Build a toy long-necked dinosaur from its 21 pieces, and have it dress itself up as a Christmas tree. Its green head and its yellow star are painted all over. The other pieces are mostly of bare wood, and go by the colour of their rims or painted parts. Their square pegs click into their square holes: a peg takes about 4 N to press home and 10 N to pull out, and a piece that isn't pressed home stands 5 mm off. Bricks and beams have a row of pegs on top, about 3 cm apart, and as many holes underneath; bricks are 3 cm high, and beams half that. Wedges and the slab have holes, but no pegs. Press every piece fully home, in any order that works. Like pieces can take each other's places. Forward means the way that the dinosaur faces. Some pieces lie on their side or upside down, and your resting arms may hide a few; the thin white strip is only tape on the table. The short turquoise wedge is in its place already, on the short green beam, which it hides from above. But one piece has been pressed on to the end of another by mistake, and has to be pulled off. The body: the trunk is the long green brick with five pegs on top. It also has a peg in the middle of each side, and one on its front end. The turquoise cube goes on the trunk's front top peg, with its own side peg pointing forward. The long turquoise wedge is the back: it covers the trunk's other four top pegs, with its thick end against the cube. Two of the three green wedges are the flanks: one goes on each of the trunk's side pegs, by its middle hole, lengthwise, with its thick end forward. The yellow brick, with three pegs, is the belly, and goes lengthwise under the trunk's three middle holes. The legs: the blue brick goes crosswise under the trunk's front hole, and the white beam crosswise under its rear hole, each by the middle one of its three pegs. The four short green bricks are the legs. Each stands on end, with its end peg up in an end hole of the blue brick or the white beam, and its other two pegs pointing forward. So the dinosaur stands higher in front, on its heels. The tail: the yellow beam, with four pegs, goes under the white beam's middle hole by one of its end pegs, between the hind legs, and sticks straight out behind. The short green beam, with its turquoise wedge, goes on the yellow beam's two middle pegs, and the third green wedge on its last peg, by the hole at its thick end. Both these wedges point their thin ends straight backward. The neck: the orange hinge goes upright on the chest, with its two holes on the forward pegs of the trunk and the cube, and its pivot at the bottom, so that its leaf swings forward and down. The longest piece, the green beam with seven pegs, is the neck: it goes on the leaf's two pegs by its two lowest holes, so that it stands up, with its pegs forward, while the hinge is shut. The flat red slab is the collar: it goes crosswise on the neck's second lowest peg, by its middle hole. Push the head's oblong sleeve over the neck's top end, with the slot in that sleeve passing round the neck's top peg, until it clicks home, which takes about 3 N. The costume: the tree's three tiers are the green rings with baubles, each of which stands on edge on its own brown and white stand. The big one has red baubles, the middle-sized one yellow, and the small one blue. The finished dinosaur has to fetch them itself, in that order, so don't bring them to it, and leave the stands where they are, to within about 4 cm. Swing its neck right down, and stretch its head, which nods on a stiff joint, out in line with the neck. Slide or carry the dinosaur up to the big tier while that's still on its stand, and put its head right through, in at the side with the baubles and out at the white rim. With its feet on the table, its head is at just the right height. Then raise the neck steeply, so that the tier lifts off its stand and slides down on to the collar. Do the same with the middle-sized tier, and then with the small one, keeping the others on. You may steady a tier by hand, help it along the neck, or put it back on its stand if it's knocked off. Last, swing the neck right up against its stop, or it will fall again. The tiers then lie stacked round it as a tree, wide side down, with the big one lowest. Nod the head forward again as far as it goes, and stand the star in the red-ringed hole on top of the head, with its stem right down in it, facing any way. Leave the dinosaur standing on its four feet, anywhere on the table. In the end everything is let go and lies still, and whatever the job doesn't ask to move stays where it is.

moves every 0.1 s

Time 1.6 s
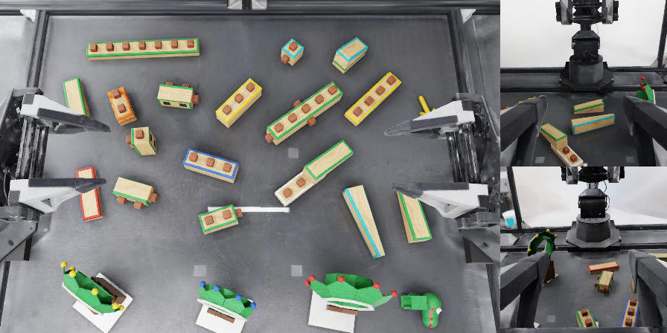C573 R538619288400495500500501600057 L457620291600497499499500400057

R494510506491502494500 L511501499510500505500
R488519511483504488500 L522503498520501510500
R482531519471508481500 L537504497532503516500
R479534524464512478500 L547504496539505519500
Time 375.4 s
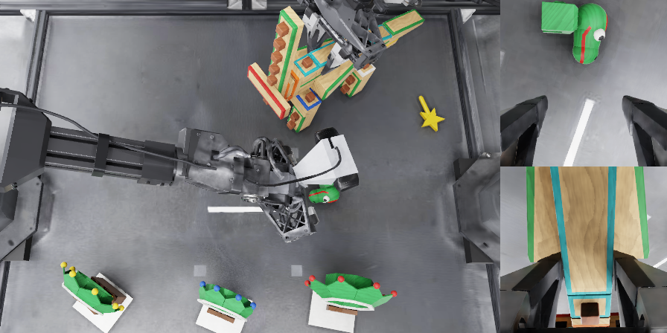C573 R528668345473594481556499417031 L521684293533594512527503404056

R494501498 L513501501515519510500
R494501498 L509497496508511505500
R495501498 L506495494504506501500
R494501498 L504493493501503499500
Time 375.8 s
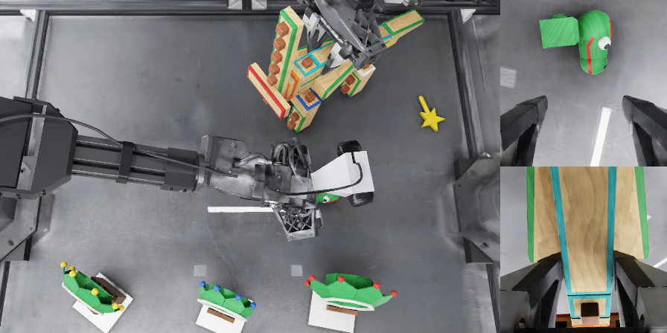C573 R528668345473594481556499417031 L522686295527595518516514402056

R494501498 L504493492501503498500
R495501498 L503493492501503499500
R494501498 L504492492501503498500
R495501498 L502494492
R494501498 L502495495
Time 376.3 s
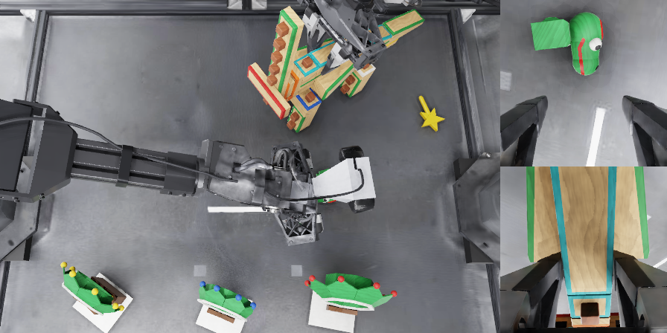C573 R528668345473594481556499417031 L523685293528594518514514402056

R494501498 L501496499
R495501498 L500496500
R495501498 L500496501
R495501498 L500497501
R494501498 L500497501
R494501498 L500497501
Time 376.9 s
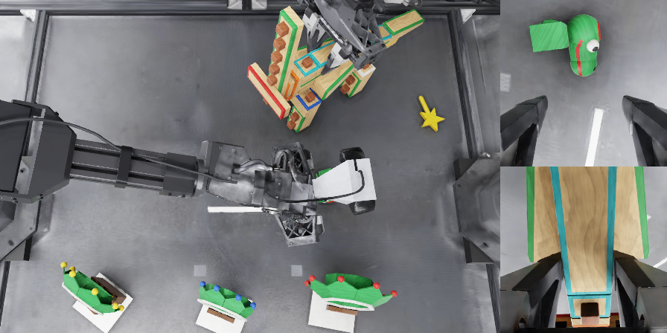C573 R528668345473594481556499417031 L523685293529594518514514402056

R494501498
R494501498
R494501498
R494501498
R497500499 L506509503500499499483
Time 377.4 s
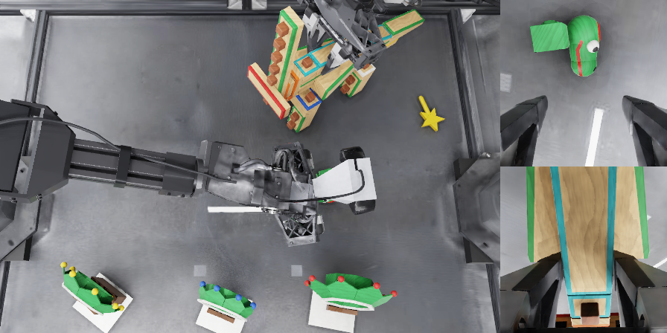C573 R528668345473594481556499417031 L524684293529594518514514402053

R500499500 L511518505500499497483
L514528508501499497490
L513537508
L511534509
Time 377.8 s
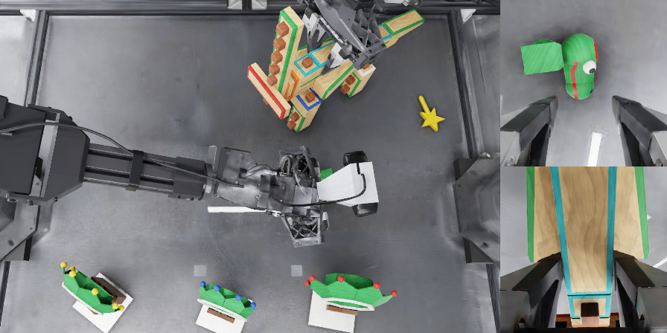C573 R528668345473594481556499417031 L528691294533593518513514402040

L509529509
L505521507
L502515505
L500511505499498501492
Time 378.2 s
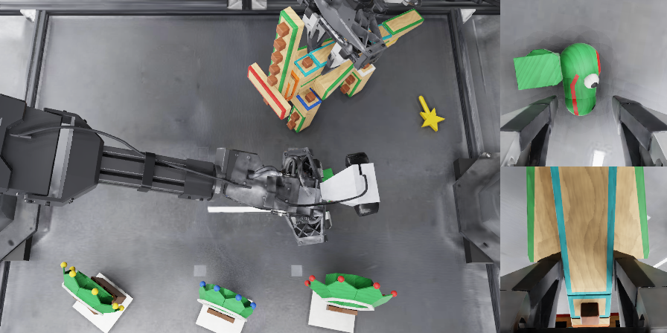C573 R528668345473594481556500417031 L529695295533593518514514402039

L500509504499498501492
L500509504500498501495
L500509504
L500507503
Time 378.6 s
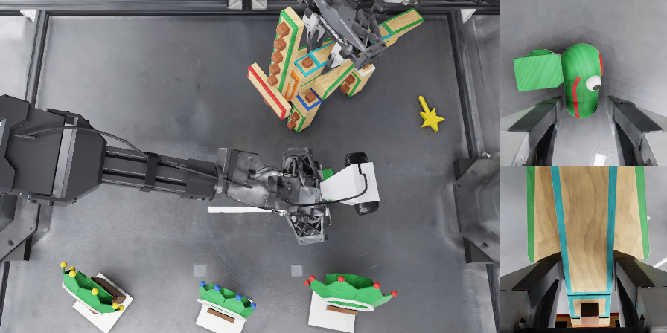C573 R528668345473594481557500418031 L529696295533593518515514402032

L500505502
L500503501500500501468
L500500500500500500468
L499500500500500500477
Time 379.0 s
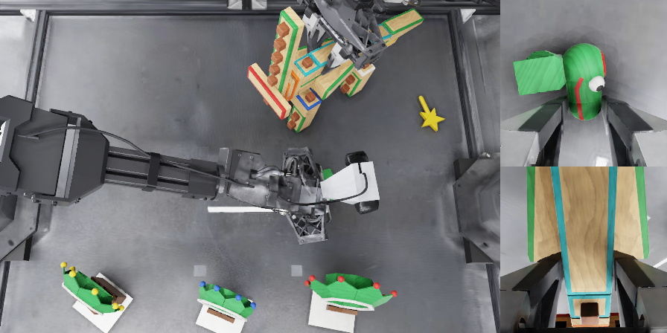C573 R528668345473594481557500418031 L530697296532593519515514402024

L499501500500501500477
L499501500500500501477
hold
hold
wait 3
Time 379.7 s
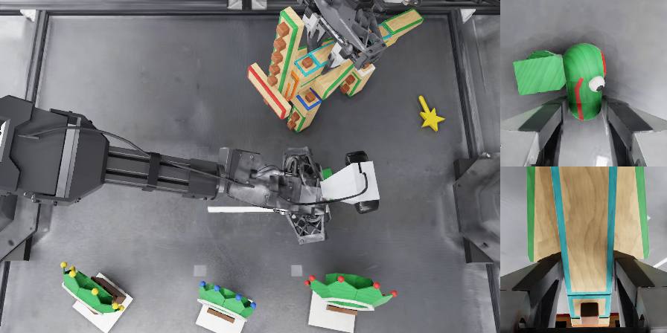C573 R528668345473594481557500418031 L529697296532593519515514402024

hold
L501485500497498498490
L501470500494496498490
L504446499483490494490
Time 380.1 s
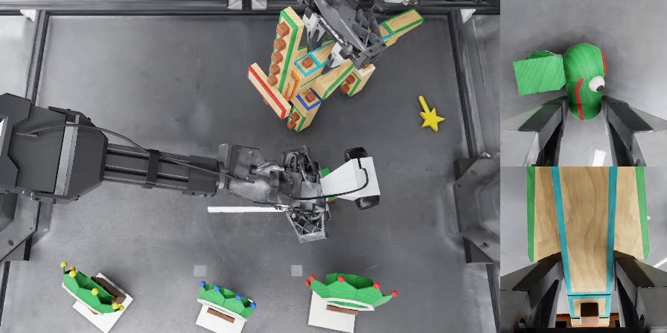C573 R528668345473594481557500418031 L529694295530594514519509402024

L507425499474483488490
L509412499470481485490
L508409498469483485490
L506409495469486485490
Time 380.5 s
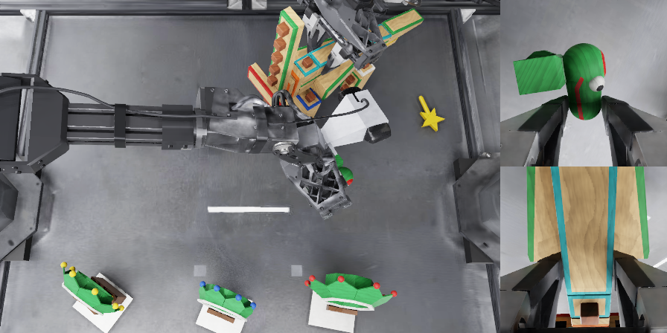C573 R528668345473594481557500418031 L531670295541591489538472412024

L504409493470488484490
L502409492472490484490
L499410493474492484490
L496410493475494484490
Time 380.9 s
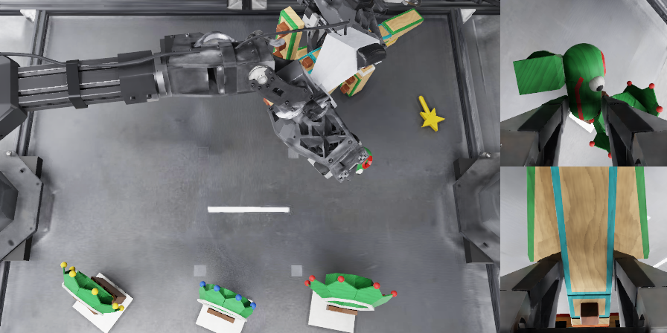C573 R528668345473594481557500418031 L532643293557575467541439432024

L493409494476495484490
L490411495478497484490
L487413495479498484490
L486425495483499486490
